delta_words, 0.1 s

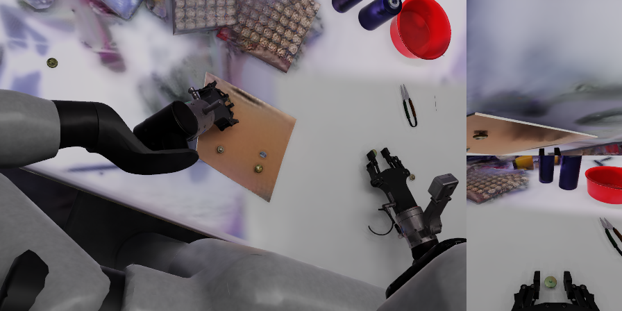R 648 848 112, -19 39 90, 98 0 20, 32. L 280 838 205, 58 72 37, -53 0 85, 14. Camera 867, 33 94 11, 94 -33 0

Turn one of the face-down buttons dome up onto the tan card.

R left 2 down 5 away 3 tipaway 0 open 1 L right 2 down 5 near 3 tipaway 0 close 7
